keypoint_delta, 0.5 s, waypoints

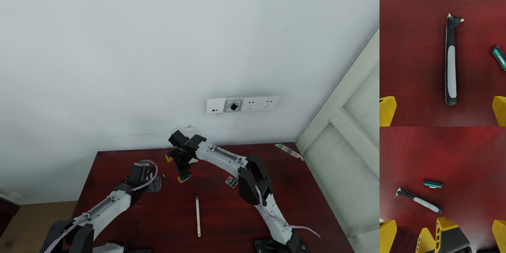R -95 741 406, -45 89 1, 51 27 -82, 94. L -239 791 364, -5 82 57, 100 2 6, 93. Camera 846, -2 73 68, 100 3 0

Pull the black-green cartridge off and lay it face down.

R500502500499499503504500496 L502459496509485516500490515
